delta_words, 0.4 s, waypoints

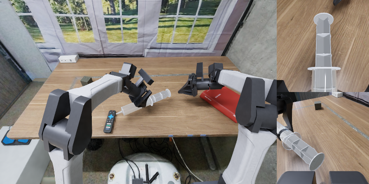R 224 526 496, -87 37 31, 36 7 93, 0. L 9 539 434, 62 74 26, 43 -4 -90, 43. Camera 624, -1 72 69, 100 2 0

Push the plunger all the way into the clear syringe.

R left 8 up 11 away 7 tipaway 3 ccw 2 tipleft 1 L right 6 up 14 near 4 tipaway 1 cw 2 tipright 1 close 43
